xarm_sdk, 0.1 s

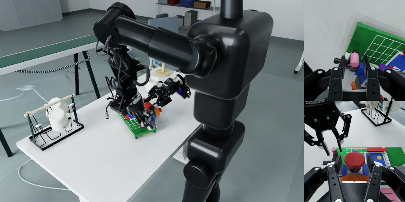R 304 56 120, 39 78 -50, 89 -45 -1, 59. L 274 139 79, -4 -34 -94, 99 -11 0, 35. Camera -257 801 704, 50 -69 -52, -81 -59 0
right.set_servo_cartesian([304.0, 56.3, 119.6, -179.2, -60.0, 62.6])
right.set_gripper_position(572)
left.set_servo_cartesian([274.1, 139.2, 79.3, -179.9, 20.1, 83.6])
left.set_gripper_position(341)

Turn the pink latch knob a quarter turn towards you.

right.set_servo_cartesian([304.1, 56.2, 119.6, -179.2, -60.0, 62.7])
right.set_gripper_position(562)
left.set_servo_cartesian([273.9, 139.2, 79.4, -179.9, 20.1, 83.7])
left.set_gripper_position(185)
